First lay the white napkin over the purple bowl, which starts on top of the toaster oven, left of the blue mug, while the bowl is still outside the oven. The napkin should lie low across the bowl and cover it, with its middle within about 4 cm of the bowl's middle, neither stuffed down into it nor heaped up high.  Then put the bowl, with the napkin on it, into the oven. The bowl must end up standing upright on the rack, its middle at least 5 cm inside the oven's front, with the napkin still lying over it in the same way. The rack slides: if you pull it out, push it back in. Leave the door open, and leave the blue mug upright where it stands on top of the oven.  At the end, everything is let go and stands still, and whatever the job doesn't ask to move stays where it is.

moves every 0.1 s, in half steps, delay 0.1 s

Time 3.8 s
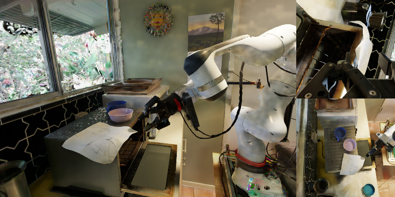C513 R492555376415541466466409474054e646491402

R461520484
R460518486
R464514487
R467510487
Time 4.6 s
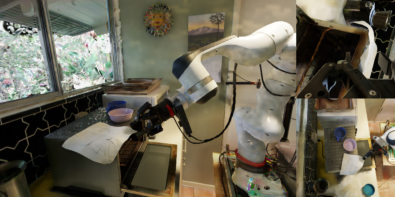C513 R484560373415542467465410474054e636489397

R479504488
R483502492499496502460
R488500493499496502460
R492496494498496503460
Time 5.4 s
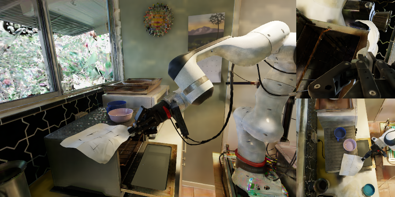C513 R481561372415542467466410474014e632488397

R500500497500498500487
R500502497500498500487
hold
hold
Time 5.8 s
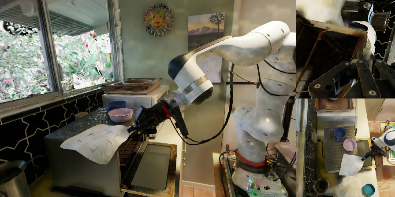C513 R481560372415541466467409474014e632488397

hold
hold
hold
R502504501500500500488
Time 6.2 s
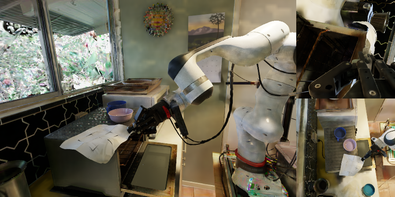C513 R481560371415541466467409474012e632488397

R502504501500500500488
R502504501500500500488
R502504501
R502504501
R502504501
R502504501
R503504502
R503504502
R503502502
R503502502
R503502502
R491464498502500497490
R481424492507500495490
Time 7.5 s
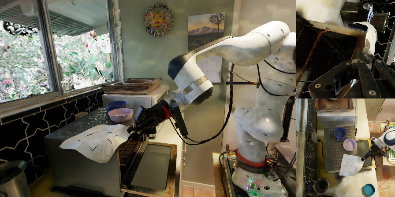C513 R480560371416541465467409474012e632488397

R472392490508500493490
R472394488
R468386485502504501490
R473408492502504501490
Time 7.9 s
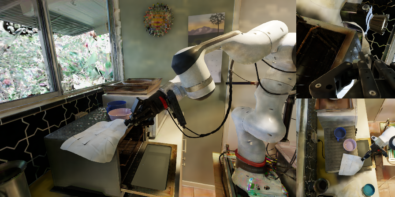C513 R478551370418546465464412468010e633488400

R468388495503504502490
R463366496504504501490
R454342499501502498490
R451332504498498496490
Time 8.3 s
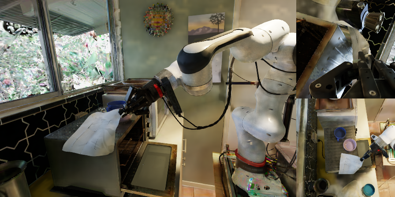C513 R474539370419549467462414465010e633488399

R446330516498494493490
R440330527498492493490
R445360546492492491490
R449390561486490489490
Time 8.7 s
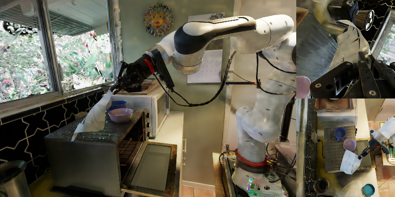C513 R468519373423552464460416463010e632488395

R456422562486492489490
R461448574484492488490
R466462578483490489490
R471466584483488489490
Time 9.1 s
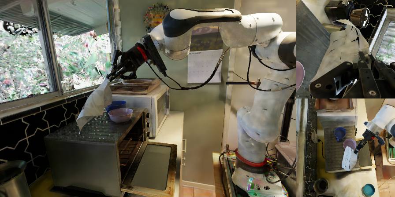C513 R463511383428555457455416468010e626487398

R477464564485490493490
R477462564484490495490
R479462565482490493490
R479462578479490494490
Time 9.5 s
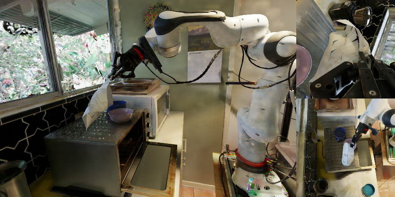C513 R462512395434556450451417473010e620487403

R479464565484492495490
R478466569484492495490
R477466571482490493490
R477466577481490492490
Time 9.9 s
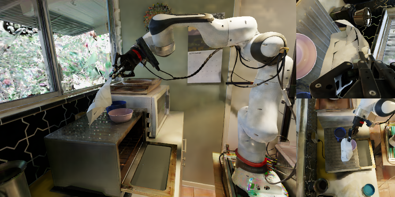C513 R461511406439554442447418478010e613487407

R476466568485492493490
R476468563487492494490
R477468551488492496490
R479468545491494495490
